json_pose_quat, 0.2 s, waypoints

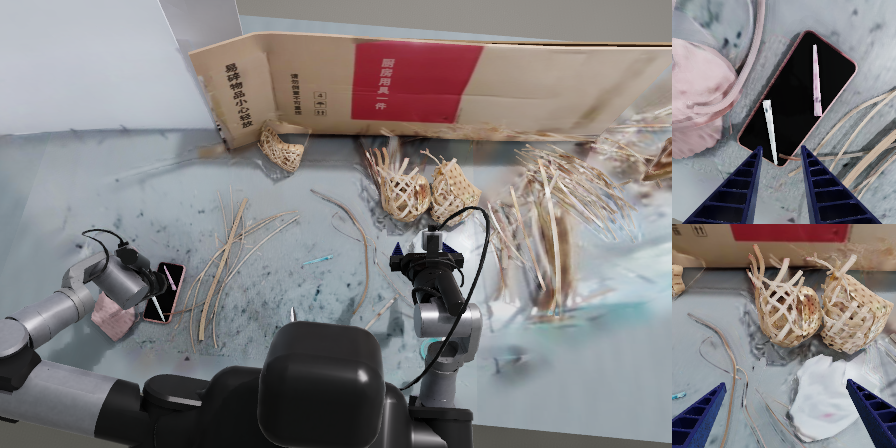R 438 -221 218, 80 12 -59, 14 -99 -1, 103. L 280 451 90, 15 11 -98, 50 -87 -2, 35. Camera 42 -37 1324, 36 2 -93, 9 -100 1
{"right": {"position": [0.438, -0.221, 0.218], "rotation": [0.038, -0.889, -0.061, -0.453], "gripper": 0.103}, "left": {"position": [0.280, 0.451, 0.090], "rotation": [0.035, -0.963, -0.254, -0.087], "gripper": 0.035}}

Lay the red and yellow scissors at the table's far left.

{"left": {"position": [0.306, 0.434, 0.133], "rotation": [0.023, -0.980, -0.192, -0.050], "gripper": 0.037}}
